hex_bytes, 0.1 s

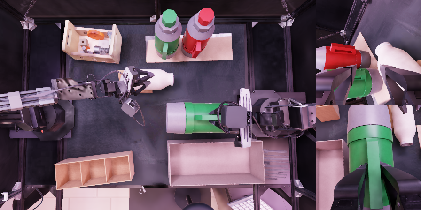R 160 567 1, -64 77 0, -1 0 100, 15. L -33 691 143, 84 49 23, -35 82 -46, 39. Camera 857, 0 100 7, 100 0 0

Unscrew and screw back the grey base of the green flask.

7FF828842800800800FFF8378167D786685487558A
